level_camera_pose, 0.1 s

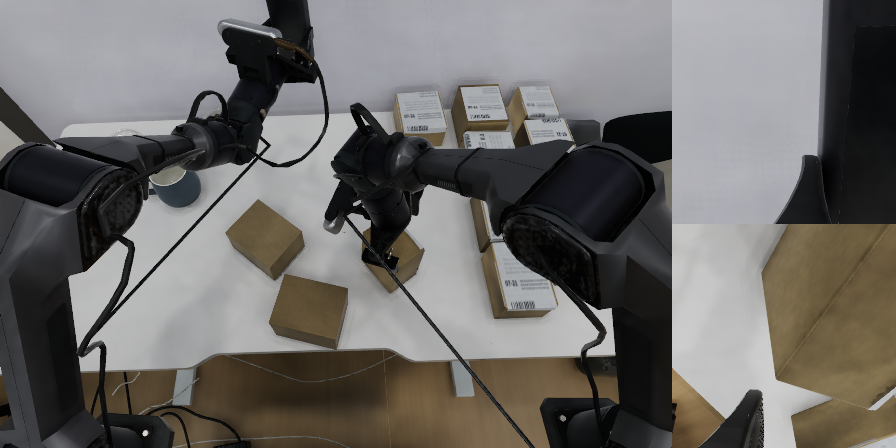R 90 614 307, 31 95 -2, 38 -10 92, 99. L -87 428 582, 34 -8 94, 94 0 -34, 62. Camera 770, -2 88 48, 100 3 0
R522653327531595498538490592099 L478607396534492594594500466062

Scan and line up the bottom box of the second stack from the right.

R523654327524597491559493580100 L479607395534493594594500466045
